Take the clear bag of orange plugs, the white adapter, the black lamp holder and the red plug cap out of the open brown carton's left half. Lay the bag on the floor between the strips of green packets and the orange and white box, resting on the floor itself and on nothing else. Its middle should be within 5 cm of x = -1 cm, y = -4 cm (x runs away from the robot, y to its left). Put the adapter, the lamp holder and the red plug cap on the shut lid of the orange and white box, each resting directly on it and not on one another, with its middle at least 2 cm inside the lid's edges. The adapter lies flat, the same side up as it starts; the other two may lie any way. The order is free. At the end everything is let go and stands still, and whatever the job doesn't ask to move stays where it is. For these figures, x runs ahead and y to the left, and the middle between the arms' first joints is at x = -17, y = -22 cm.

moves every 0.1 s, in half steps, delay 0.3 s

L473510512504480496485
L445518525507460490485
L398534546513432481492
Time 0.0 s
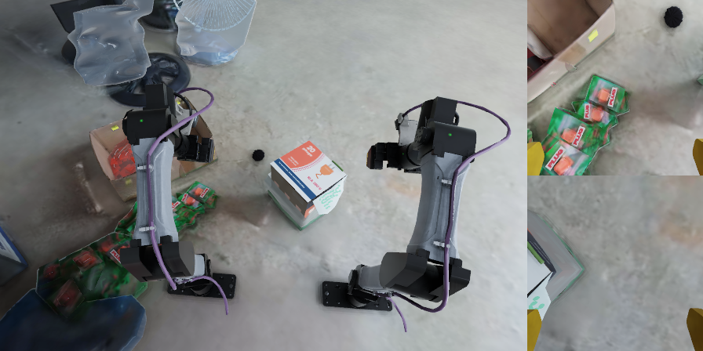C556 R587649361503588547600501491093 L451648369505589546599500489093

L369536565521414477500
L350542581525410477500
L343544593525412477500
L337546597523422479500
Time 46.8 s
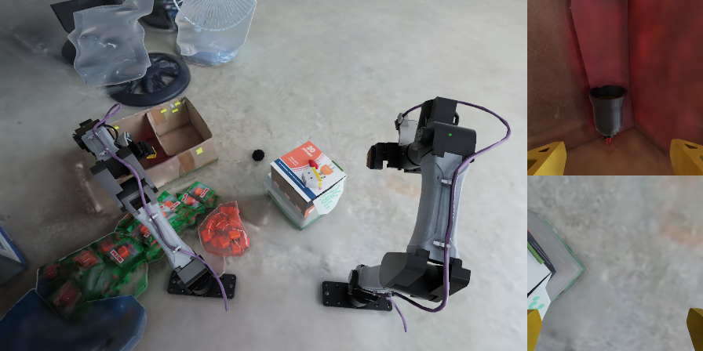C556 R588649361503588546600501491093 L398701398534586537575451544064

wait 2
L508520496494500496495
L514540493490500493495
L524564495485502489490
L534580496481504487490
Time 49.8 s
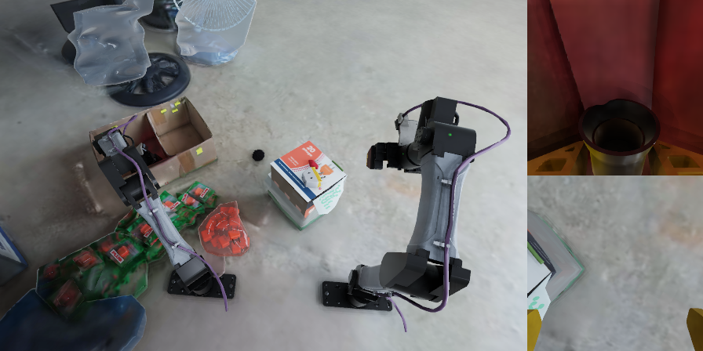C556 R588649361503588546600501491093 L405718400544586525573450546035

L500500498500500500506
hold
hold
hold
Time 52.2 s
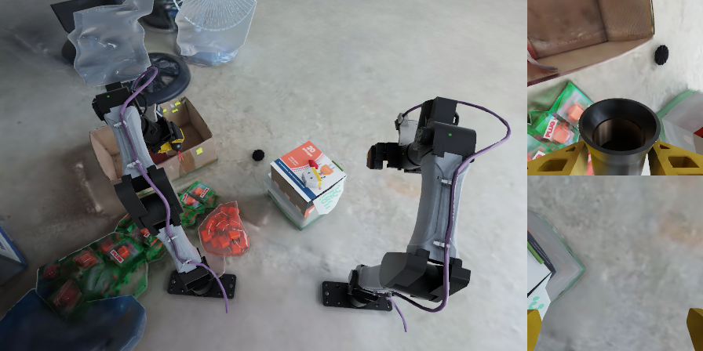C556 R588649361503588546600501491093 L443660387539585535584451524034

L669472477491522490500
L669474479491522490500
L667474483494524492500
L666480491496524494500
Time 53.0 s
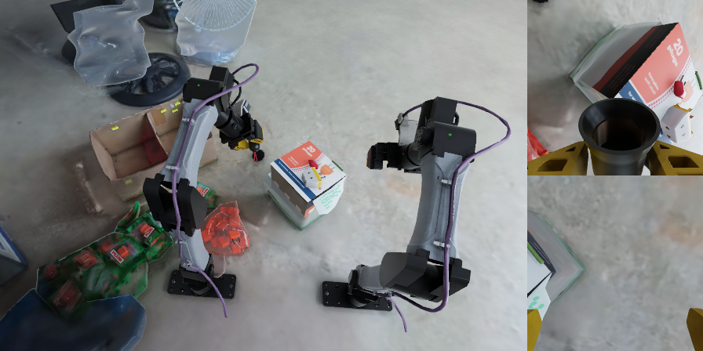C556 R588649361503588546600501491093 L502654380554584510584446498034

L580544502490512505500
L544556506486506507500
L517550509488500507500
L505544510488500507500
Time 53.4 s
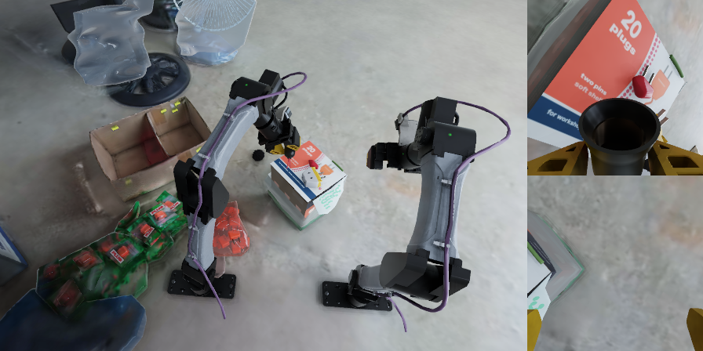C556 R588649361503588546600501491093 L523659378554584497584446489034

L502542508490500507500
L502540506490500507500
L502530506492500504500
L502518508
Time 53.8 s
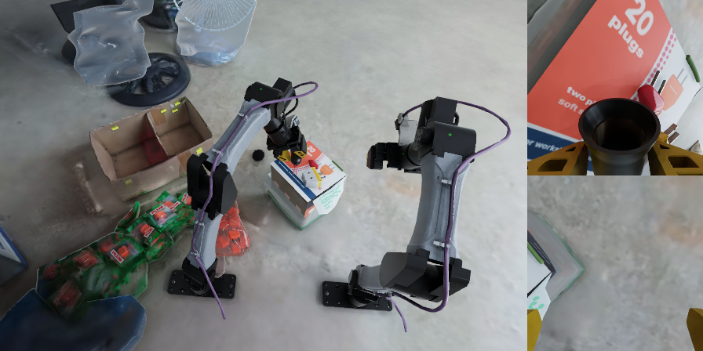C556 R588649361503588546600501491093 L527667378550586490586449491034

L502512508
L504506506
L504504504
L502504506
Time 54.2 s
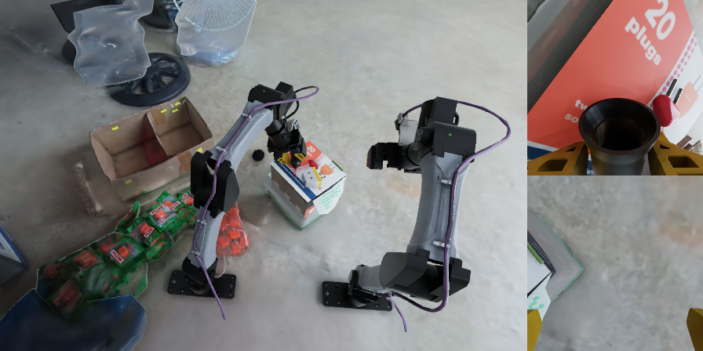C556 R588649361503588546600501491093 L527670378548587487587451493034

L502504506
L502502504
L504502504
L504502504
L502502504
L502502504
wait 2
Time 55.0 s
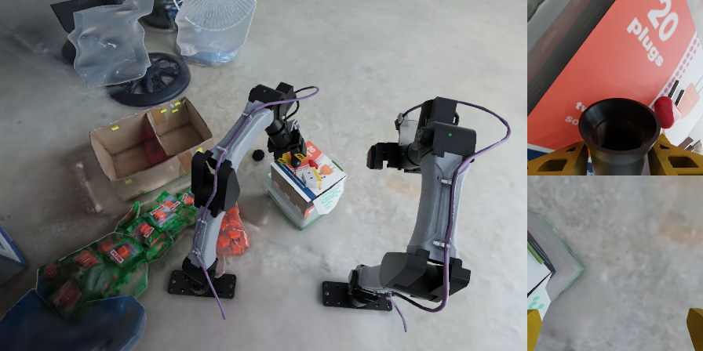C556 R588649361503588546600501491093 L527671378548587487587451493034

L500500500500500500515
L500498498500500500515
L500496498500500500509
L498496496
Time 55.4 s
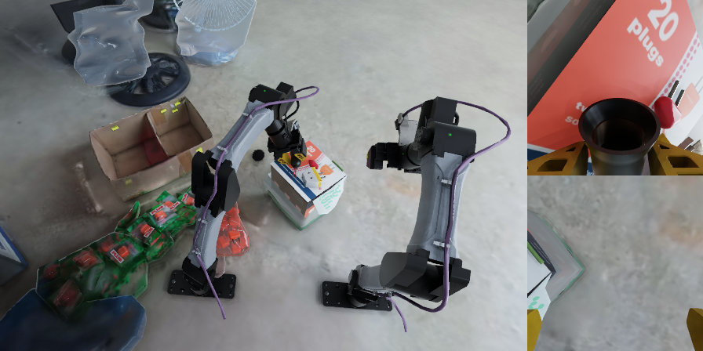C556 R588649361503588546600501491093 L527671378548587486587451493037

L488480501506498498500
L480464503510496495500
L462432506518490491500
L447402511525486487500
L435372512535482484500
L434348506541484480500
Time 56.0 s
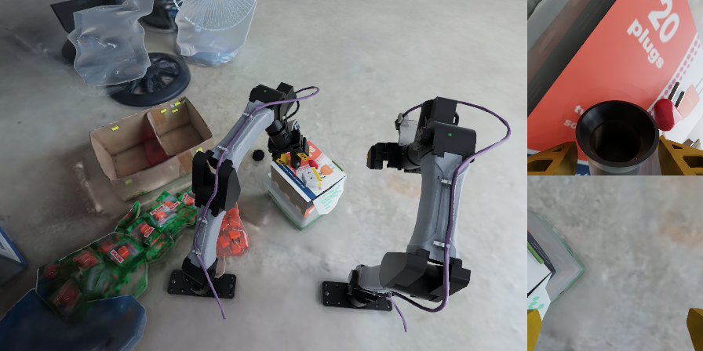C556 R588649361503588546600501491093 L527671379548586486587451494048

L446358499541486482500
L456380492535490486500
L471418486524494491500
L483442487516498493500
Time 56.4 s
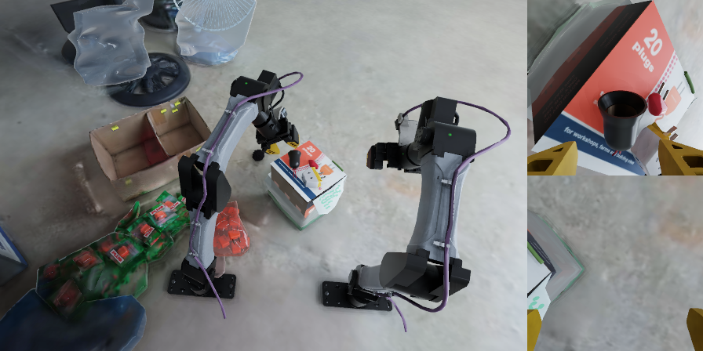C556 R588649361503588546600501491093 L518660383554584500584446496048

L487456487512498495500
L487456485512498495500
L489458485512498495500
L489460485512498495500
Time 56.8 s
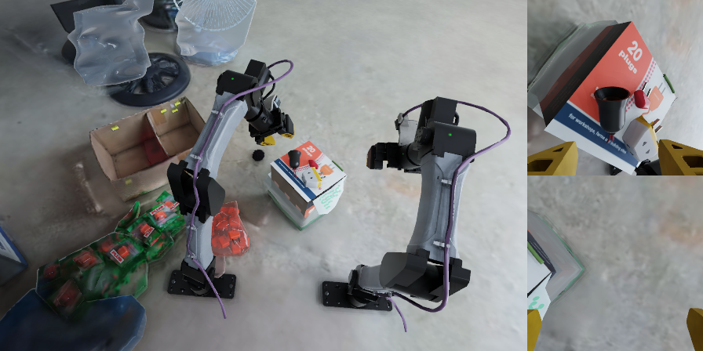C556 R588649361503588546600501491093 L515652384557582508583444494048

L489462485510498497500
L491470488508500498500
L496486494
hold
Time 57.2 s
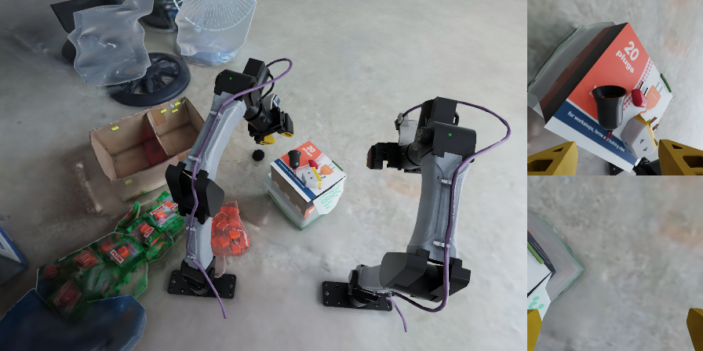C556 R588649361503588546600501491093 L515649383558581511582443493048

L498506500
L500506500
L500506500
L500504502
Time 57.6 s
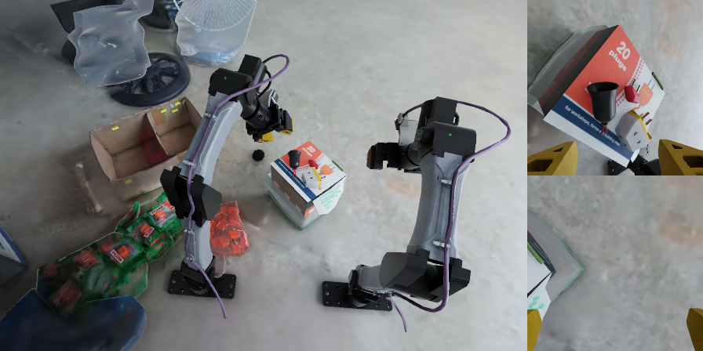C556 R588649361503588546600501491093 L514646382558580513581442492048

L500504502
L500504502
L500506504
L500506504
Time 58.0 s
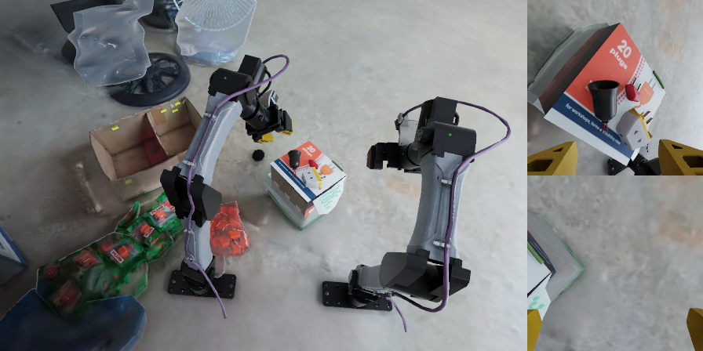C556 R588649361503588546600501491093 L514646382558580513581442492048

L500506502
L502506502
L502506502
L502506502
L502506502
L502506502
L500506502
L500506502
L502506502
L502504502
L500504502
L500504502
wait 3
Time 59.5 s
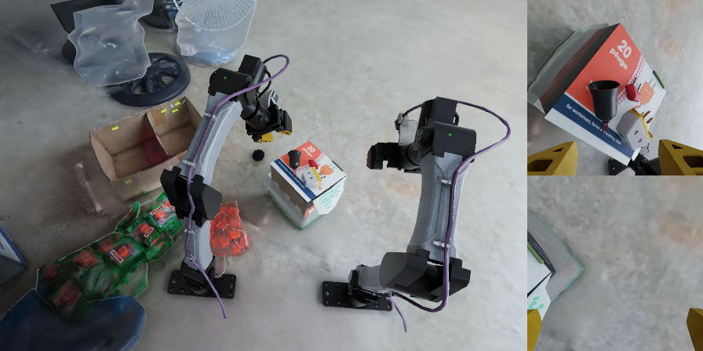C556 R588649361503588546600501491093 L514646382558580513581443492048

hold
hold
hold
hold
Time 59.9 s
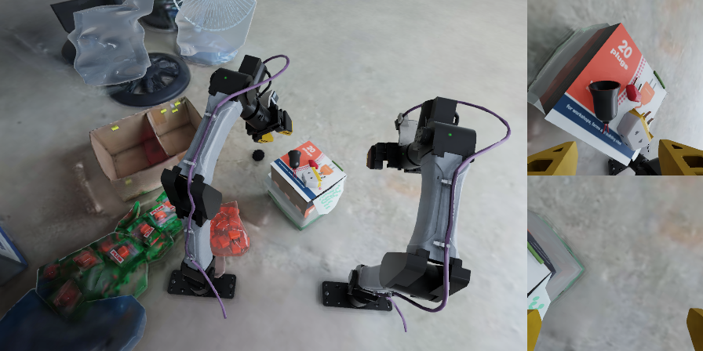C556 R588649361503588546600501491093 L514647382558580513581443492048

done
